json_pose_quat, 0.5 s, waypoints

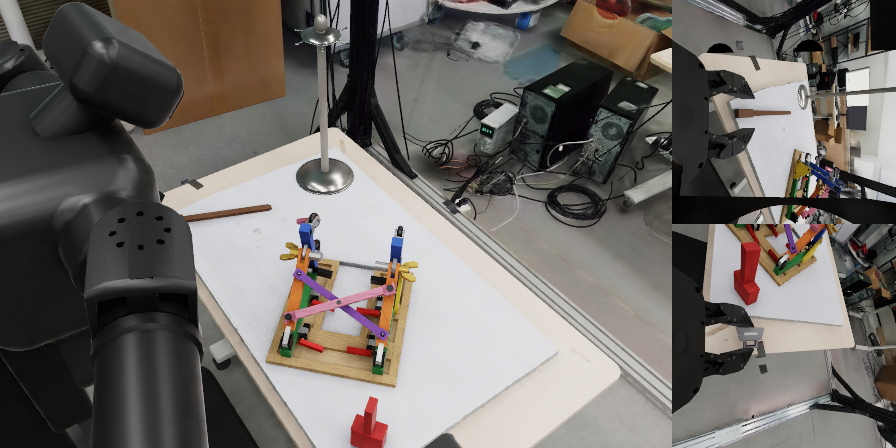R 253 -404 44, 50 18 -85, 0 -98 -21, 43. L 177 427 57, 80 -31 -52, -36 -93 1, 61. Camera -52 -630 977, 40 59 -70, 83 -56 0
{"right": {"position": [0.253, -0.404, 0.044], "rotation": [0.103, -0.961, 0.027, -0.255], "gripper": 0.043}, "left": {"position": [0.177, 0.427, 0.057], "rotation": [0.092, 0.857, -0.157, 0.482], "gripper": 0.061}}

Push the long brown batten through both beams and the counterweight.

{"right": {"gripper": 0.000}, "left": {"position": [0.197, 0.419, 0.019], "rotation": [0.090, 0.858, -0.154, 0.482], "gripper": 0.056}}
